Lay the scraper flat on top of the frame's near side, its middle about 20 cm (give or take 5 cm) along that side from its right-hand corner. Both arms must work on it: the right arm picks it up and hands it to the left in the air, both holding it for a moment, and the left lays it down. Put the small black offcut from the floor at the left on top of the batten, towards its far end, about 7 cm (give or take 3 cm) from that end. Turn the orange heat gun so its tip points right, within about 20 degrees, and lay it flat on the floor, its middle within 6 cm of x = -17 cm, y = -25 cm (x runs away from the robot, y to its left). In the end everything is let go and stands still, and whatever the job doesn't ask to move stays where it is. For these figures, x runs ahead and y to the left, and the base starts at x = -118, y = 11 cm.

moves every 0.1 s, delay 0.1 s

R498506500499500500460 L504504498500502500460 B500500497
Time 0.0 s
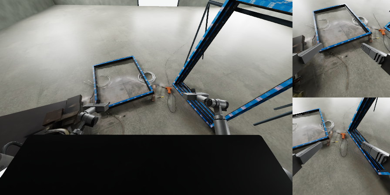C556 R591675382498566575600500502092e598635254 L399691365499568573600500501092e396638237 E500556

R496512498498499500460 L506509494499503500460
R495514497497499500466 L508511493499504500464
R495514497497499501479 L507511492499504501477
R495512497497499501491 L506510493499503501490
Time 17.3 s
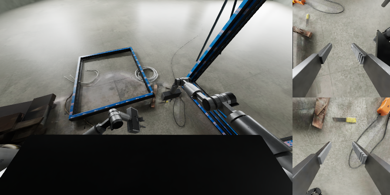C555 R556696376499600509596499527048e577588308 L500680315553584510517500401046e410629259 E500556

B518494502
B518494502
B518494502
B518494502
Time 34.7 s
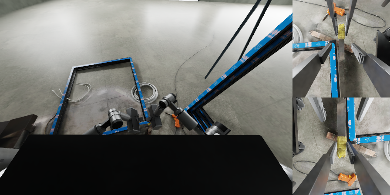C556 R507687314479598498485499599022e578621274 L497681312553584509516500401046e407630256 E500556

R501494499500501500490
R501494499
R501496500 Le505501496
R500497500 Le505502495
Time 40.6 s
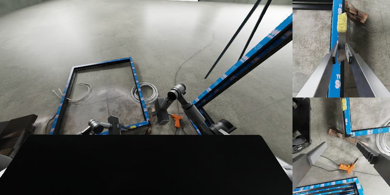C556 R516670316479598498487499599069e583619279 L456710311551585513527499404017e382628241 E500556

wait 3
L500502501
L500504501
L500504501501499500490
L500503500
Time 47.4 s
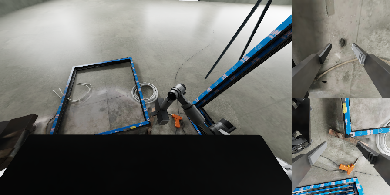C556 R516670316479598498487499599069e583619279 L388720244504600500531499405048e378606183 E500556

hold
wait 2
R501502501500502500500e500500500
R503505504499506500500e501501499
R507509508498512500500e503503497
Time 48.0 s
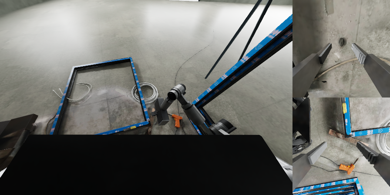C556 R516670316479598498489500599069e583619278 L388720243504600500531499405048e378606183 E500556

R511514511498517500500e505505494
R515518514498522499500e507506492
R519522516498526499500e509507490
R524525518498530500500e511508488
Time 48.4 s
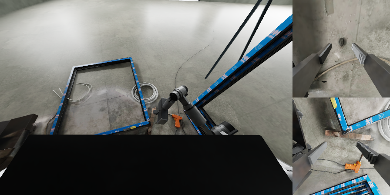C556 R521676321479598501517502599069e585621276 L388720243504600500531499405048e378606183 E500556

R529529518497533499500e512508487
R534531517497534499500e512508486
R538532516498535499500e513508485
R543534514498535498500e514507484
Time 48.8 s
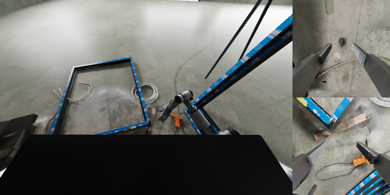C556 R533688329482598508562506578069e590624270 L388720243504600500531499405048e378606183 E500556

R546534511498535498500e514507484
R548533509499534498500e514506484
R549531506500532497500e513506484
R548529503500531497500e512505484
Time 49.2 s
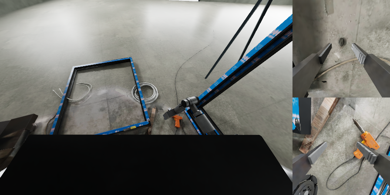C556 R552701334490599513593505537069e596627263 L388720243504600500531499405048e378606183 E500556

R546526501501528498500e511504485
R543523499501524498500e511503487
R538520498501520497500e509502489
R531515498501517498500e507502492
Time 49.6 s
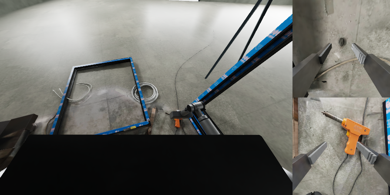C556 R571712334499599517600501498069e600628258 L388720243504600500531499405048e378606183 E500556

R522511498501512499500e505501493
R513507498501507499500e503501496
R505503499e501501499
hold
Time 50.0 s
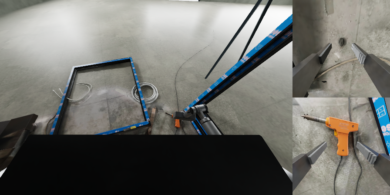C556 R579716333503598518598500483069e602628255 L388720243504600500531499405048e378606183 E500556

hold
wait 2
R501502501 L499502500
R501503501 L499503500
R500504501 L500504500501501500500
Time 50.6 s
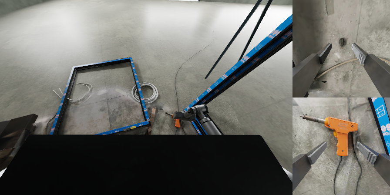C556 R579716333503598518598500482069e602628255 L388720244505600501531499405048e378606183 E500556

R501504501 L500504500
R501504501 L500504500
R500504501 L500504500500501500500
R500504501 L500504499
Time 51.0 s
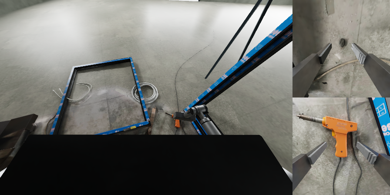C556 R580718334504598518598500482069e602628255 L388721244505600502531500405048e378606183 E500556

R501504501 L500504500
R501504501500501500500 L500504500500501501500
R500504500 L500503500
R500504500 L500503500
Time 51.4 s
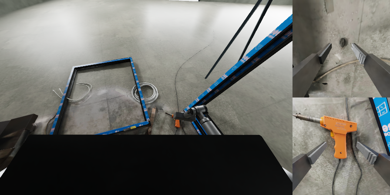C556 R581719334504598518598499481069e602628256 L388723244504600502529500404048e378606184 E500556

R500504501 L500504500
R500504501 L500504500500501500500
R500504501 L500504500
R500504500 L500504500
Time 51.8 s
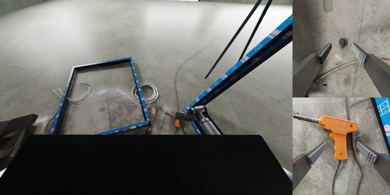C556 R581721334504598518598500481069e602628256 L388724244504600502529500404048e379607184 E500556

R500504500 L500504500
R500504501 L500504501
R500504501499501500500 L500504501500501500500
R500504500 L500504500
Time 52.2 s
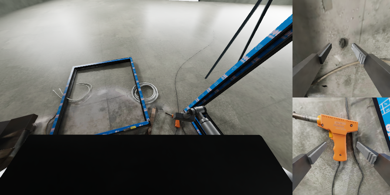C556 R581723334504598517598499481069e602628256 L388726244504600501528500404048e379607185 E500556

R500503501 L500503500
R500504500 L500503500
R500505500 L500504500
R500505500 L500505500
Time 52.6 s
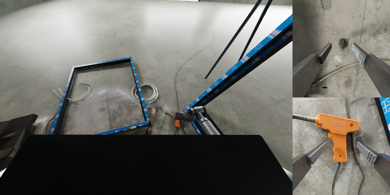C556 R582724334504598517598499480069e601628257 L388727244504600501528500404048e379608185 E500556

R499504500 L500504500
R499503500 L500503500
R500504500 L500504500
R500504500 L500504500
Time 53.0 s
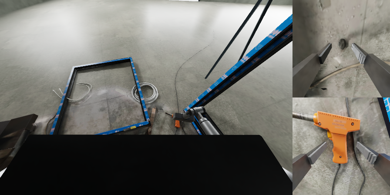C556 R582726334504598517598499480069e601628258 L388729244504600501528500404048e379609186 E500556

R499504500 L500504501
R499504501 L500504500
R500504500 L500503500
R500504500 L500504500
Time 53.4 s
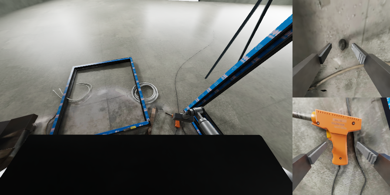C556 R582727335504598517598499480069e600628258 L388730244504600501528500404048e379609186 E500556

R500504500 L500504500
R500504500 L500504501
R499504500 L500504501
R499504500 L500504500
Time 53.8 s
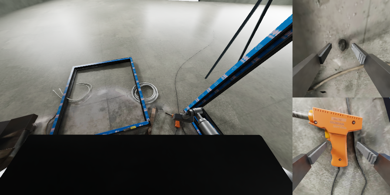C556 R582728334504598517598499480069e600628258 L388731244503600501528500404048e379610187 E500556

R499504500 L500503500
R500504500
R500504500 L500501500
R500504500 L500502500
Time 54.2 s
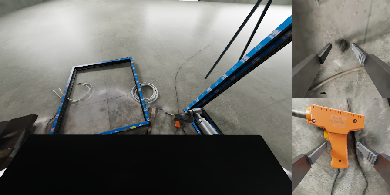C556 R582730334504598517598499480069e599628259 L388732244503600501528500404048e380610187 E500556

R499504501
R499502501 L500502500
L501503500
L500503500
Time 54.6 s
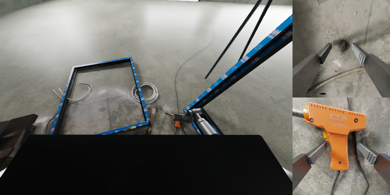C556 R582731335504598517598499480069e599628259 L388733244504600501528500404048e380610188 E500556

L500502500
hold
L500502500
L500503500
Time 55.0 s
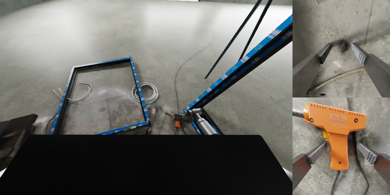C556 R582731335504598517598499480069e599628259 L388733244504600501528500404048e380611188 E500556

L500502500
L500502500
L500502500
L500500500
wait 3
R500500500500500500460 L500501500500500500464
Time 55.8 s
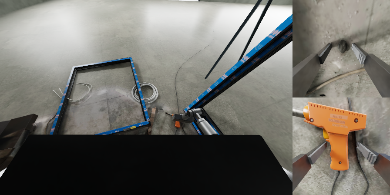C556 R582731335504598517598499480069e599628259 L388734244504600501528500404048e380611188 E500556

R500500500500500500460 L500501500500500500464
R500500500500500500460 L500499501500500500473
R500500500500500500460 L497499501500501501486
R500501500500500500460 L499498501501500500492
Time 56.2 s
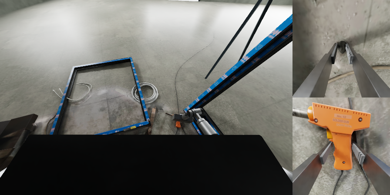C556 R581731335504598517598499480043e599628259 L388734244504600501528500404020e380611188 E500556

R500501500500500500460 L500500500500500500493
R500500499500500500460 L501500500500500500493
R500494500500497500490 L500497501
R500489500500494500490 L500495501
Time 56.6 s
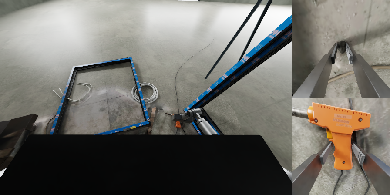C556 R581731334504599517598499481043e599628259 L389733244504600502528500404020e380611188 E500556

R500486500500494500490 L500494502500499500490
R500489500500495500490 L500496502
R499487499501490500490 L500491503500498500490
R498483497501484500490 L500485505500497500490
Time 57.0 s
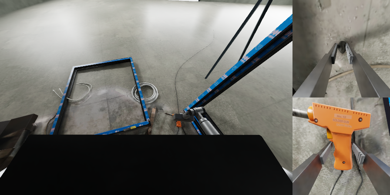C556 R581725334502598517600499491043e602628258 L389731245504600502528501404020e380610187 E500556

R498490495500484500490 L500484505
R498498495500486500490 L500486504499498500490
R497500496500488500490 L500489504
R497500496500488500490 L500489504500498500490
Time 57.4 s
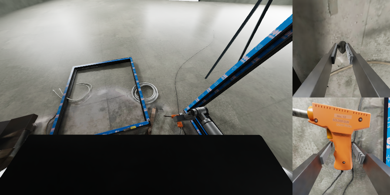C556 R580722332499598517599499513043e606628255 L389724247504600502531500405020e380609186 E500556

R497501496500487500490 L500488504500497500490
R497501496500488500490 L499489503
R497500496500488501490 L500489504500498500490
R497500496500487501490 L500488505
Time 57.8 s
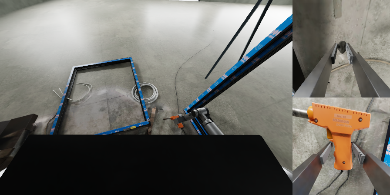C556 R578722330495599517595499532043e608628255 L389719249504600502534500406020e379608186 E500556

R497501496500488500490 L500489505500498499490
R497501496500488500490 L500490506
R497500496500487500490 L500489507500498500490
R497500496500488500490 L500490507500497500490
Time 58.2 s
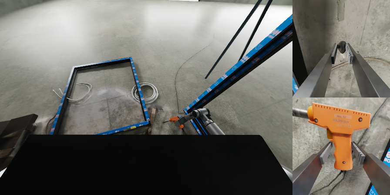C556 R577722329492599515587500549043e611627255 L389714251505600502536500407019e378608186 E500556

R497501496500488500490 L500491508
R497501495500487500490 L500490509500498499490
R497500496500488500490 L500491509501498499490
R497500496500488500490 L500492509501498499490
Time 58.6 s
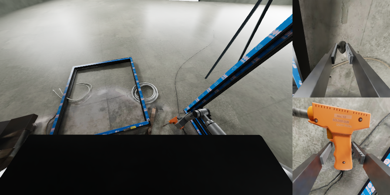C556 R576723327490599513578499563043e612627255 L389711254505600502539499408020e378609187 E500556

R497500496500487500490 L501492510500497499490
R497501496500488500490 L500493510
R497501496500488501490 L500494511501498499490
R497500495500487501490 L500494512501497498490
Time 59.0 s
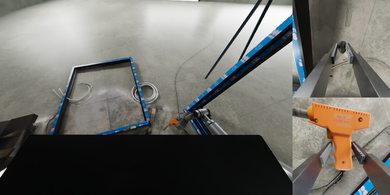C556 R575723325488599512565499576043e614626255 L389707258506600503542500409019e377610188 E500556

R498500496500488500490 L500495511
R497501496500488500490 L500495512500498499490
R496501496500487500490 L501495513501498498490
R497500496500488500490 L500496513501498498490
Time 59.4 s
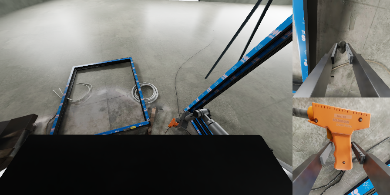C556 R574723323485599508547500588043e615625256 L389704263509600504546499411019e376612192 E500556

R497500496500488500490 L500496512501498499490
R497501495500487500490 L500495513501498499490
R497501496500488500490 L500496512501498498490
R497500496500488500490 L500496512501498498490
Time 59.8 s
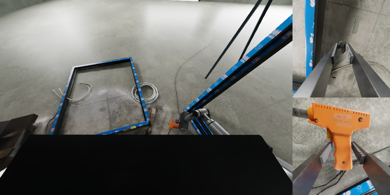C556 R572723321484599505529500596043e616625258 L389702269511599506548500412019e375614195 E500556

R497500496500487500490 L501496513501497499490
R497500496500488500490 L500496512
R497500496500488501490 L500496512500498499490
R497501495500487501490 L500496513501498498490
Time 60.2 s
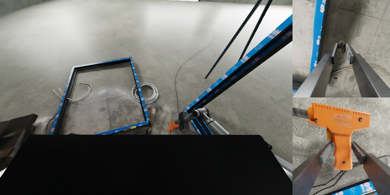C556 R571723319483599502511500599043e616624259 L389700274512599507551500414019e374615199 E500556

R497501496500488500490 L500496513501498498490
R497500496500488500490 L501496512501498498490
R497500495500487500490 L501496513501498499490
R497501496500488500490 L500496512501498499490
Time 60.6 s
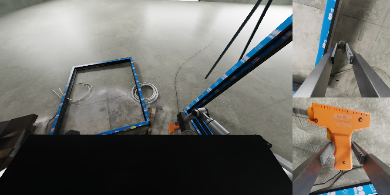C556 R571723317483599499492500600043e617624261 L390698280515598510553500415019e374617202 E500556

R496501496500488500490 L500496513501498499490
R497500496500487500490 L500496513501497499490
R497500496500487500490 L500496512
R497501496500488500490 L500496512501498498490
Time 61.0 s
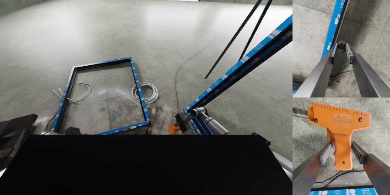C556 R570724315484599496474500596043e617623262 L390696285516598512556501417019e373618206 E500556

R496501495500487500490 L500495513501498498490
R496500496500488501490 L500496513501498499490
R497500496500488501490 L501496513501498499490
R497500495500487500490 L501496513501498498490
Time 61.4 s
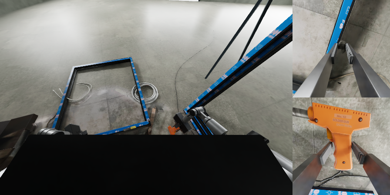C556 R569724314485599493458500591043e616623264 L390695289518598513558500418019e373619209 E500556

R496500496500488500490 L500496512501498498490
R496501496500487500490 L500496512501498499490
R497501495500486500490 L500495513501497499490
R497500496500488500490 L500495512
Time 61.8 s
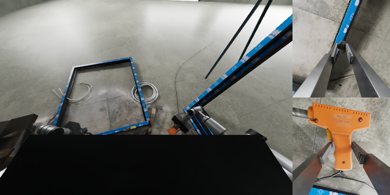C556 R568724311487599490440500580043e615622266 L390692295520597515561500421019e372621213 E500556

R497500496500488500490 L500496513501498499490
R496500496500487500490 L500496514501498498490
R496500496500488500490 L501496512501498498490
R497501496500487500490 L501496512501498499490
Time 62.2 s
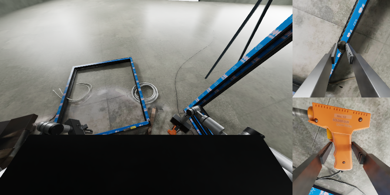C556 R567724310489599487426501567043e614622267 L391691301521596517563500422019e372622218 E500556

R497501495500486501490 L500496513501498499490
R496500496500488501490e493504497 L500496512501498499490
R497500496500488500490e492504496 L500496512501498499490
R496501495500488500490 L500496513501498499490
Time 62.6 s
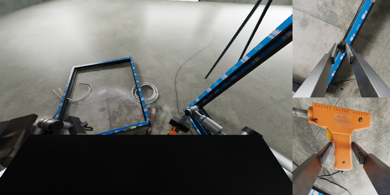C556 R565724308491599485415500552043e613622268 L391689306522596519565500424019e372623221 E500556

R497501495500488500490 L501496512501498498490
R498500498500493500490 L500497506
R498501498500494500490 L500498506501499500490
R498503498500491500490 L500498508501498500490
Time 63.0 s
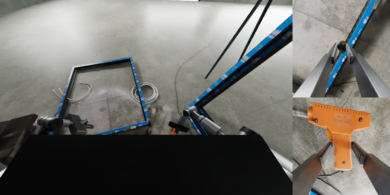C556 R565724306494599484408501539043e611623268 L391687309523595521567500426019e372623224 E500556

R498503498500491500490e492504497 L500497509
R498502498500492500490e493504495 L500497508501499499490
R498502498500495500490 L500498506
R499503499500495500490 L500499505500499499490
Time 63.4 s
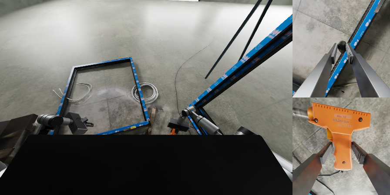C556 R564725306496599483404501528043e609623268 L390686313523595522568500427019e372623226 E500556

R499505499500494500490 L500499505
R499505499500494500490 L500498506500499500490
R499504500500495501490 L501498505501499500490
R499504500500496501490 L501499504501499499490
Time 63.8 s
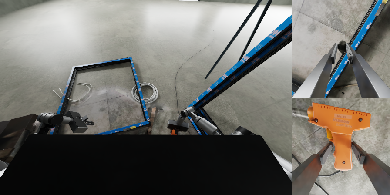C556 R564727305497598483402501521043e607624268 L390685315524594523569500428019e372624228 E500556

R499504499500496500490e493503497 L500499504
R499504499500495500490e493503497 L500499504
R499504499500496500490 L500499504500499500490
R499503500500497500490 L500499503
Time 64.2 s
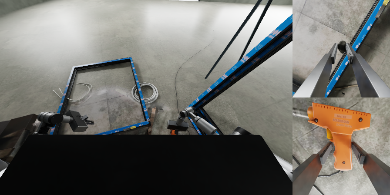C556 R564728305498598483401501514043e605624268 L390685317524594524570500428019e372624229 E500556

R499504500500496500490 L500499503
R500504500500496500490 L500499503501499499490
R499504500500497500490 L500499504
R499505500500497500490 L500500503
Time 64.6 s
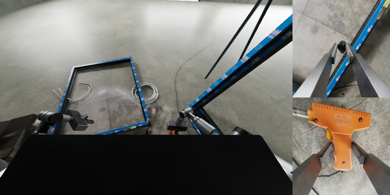C556 R564730305499598482400501510043e604624268 L390684318524594525571500429019e372624230 E500556

R500505501500496500490 L500500503
R500504501500496500490 L500499503
hold
hold
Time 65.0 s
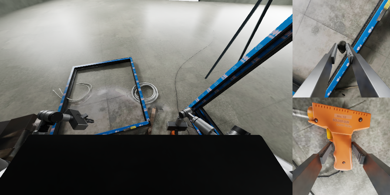C556 R564731305500598482400501504043e603624269 L390683319524594525571501430019e372624231 E500556

hold
hold
R500500499500500500525
R500500499500500500525
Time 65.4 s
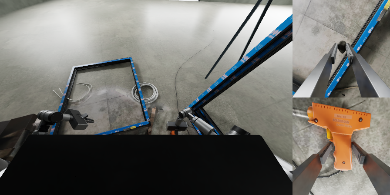C556 R564731305500598482400501504045e603624269 L390683320524594525571501430019e372624231 E500556

R500500500500500500521
R500500501500500500508
hold
hold
